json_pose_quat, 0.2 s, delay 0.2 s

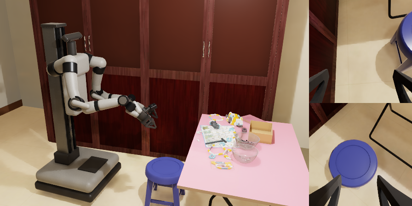R 642 -90 45, 52 48 -71, 68 -73 0, 49. L 518 279 -88, 73 14 -67, 1 -98 -20, 89. Base. Camera 1235 -1700 820, -32 88 -34, 94 34 0
{"right": {"position": [0.642, -0.090, 0.045], "rotation": [0.140, -0.861, -0.338, -0.354], "gripper": 0.049}, "left": {"position": [0.518, 0.279, -0.088], "rotation": [0.092, -0.912, 0.037, -0.398], "gripper": 0.089}, "base": [0.000, 0.000, 0.000]}

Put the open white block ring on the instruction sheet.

{"right": {"gripper": 0.048}, "base": [0.019, 0.005, 0.000]}
